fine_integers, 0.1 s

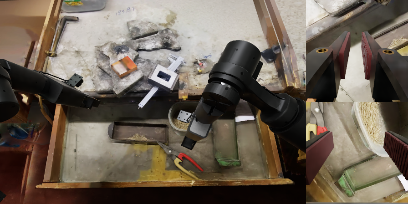R 471 -115 -12, 19 1 -98, 91 -38 17, 66. L 527 200 53, 30 -18 -94, -46 -89 2, 15. Camera 232 -34 656, 45 7 -89, 6 -100 -4
47075,-11460,-1212,25185,16929,2494,6552,52741,19992,5295,29093,-6966,5193,1505

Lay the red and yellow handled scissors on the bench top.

46108,-10799,-2004,25499,16644,2639,6600,52752,19969,5307,29090,-6962,5192,1396
